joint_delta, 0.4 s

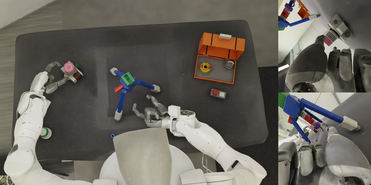R joints 11 -41 48 103 82 -30 -24, 395 -18 100, 87 47 13, 48 -88 3, 55, tips -54 -65 199, -51 -129 198, -23 -77 97, -4 -81 91, 15 -88 82. L joints 53 -54 11 54 -53 -7 27, 568 337 79, 37 -78 -50, 90 43 0, 59, tips -50 65 200, -49 134 199, -21 75 100, -1 76 94, 18 83 84. Camera 75 26 1538, 24 -2 -97, -10 -100 0

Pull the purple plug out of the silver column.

R528520493479500478500502t500500500i500500500 L500500500500500501500503t500501500i500499500
